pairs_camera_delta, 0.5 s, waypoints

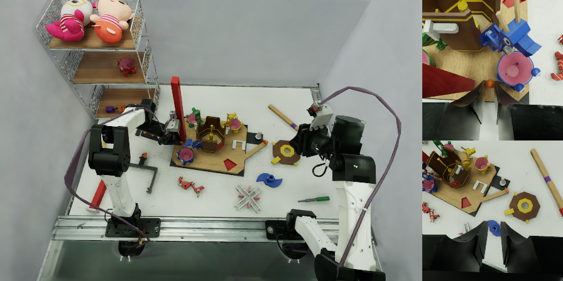R 283 1 770, -32 -38 87, 94 -21 26, 20. L -136 4 1001, 86 33 39, -10 86 -50, 15. Camera 953, 3 -51 -86

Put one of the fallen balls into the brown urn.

R: position x=+0 y=+1 z=+0 rotation rx=-0.3 ry=+0.1 rz=+0.0 grip=+1 | L: position x=-1 y=+1 z=-7 rotation rx=-0.2 ry=+0.1 rz=+0.0 grip=-15
